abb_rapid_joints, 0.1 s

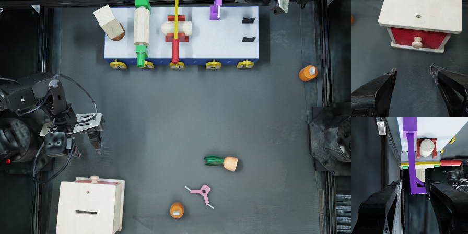R joints -67 6 14 57 58 89, 351 -150 204, 3 78 -62, -100 4 0, 33. L joints 32 -12 49 135 -78 -46, -34 240 114, -72 -14 -68, -16 99 -4, 49. Camera -5 -37 868, 8 6 -99, 0 -100 -6
T_ROB_R: MoveAbsJ [-67.4,6.1,13.6,56.7,57.7,89.0], vmax, fine, tool0;
T_ROB_R: g_MoveTo 33.3;
T_ROB_L: MoveAbsJ [31.8,-11.8,49.2,134.8,-78.2,-45.7], vmax, fine, tool0;
T_ROB_L: g_MoveTo 49.1;

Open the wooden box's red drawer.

T_ROB_R: MoveAbsJ [-67.6,6.2,13.8,56.7,57.8,89.1], vmax, fine, tool0;
T_ROB_R: g_MoveTo 33.9;
T_ROB_L: MoveAbsJ [20.6,-7.4,46.8,137.1,-75.7,-46.3], vmax, fine, tool0;
T_ROB_L: g_MoveTo 47.6;
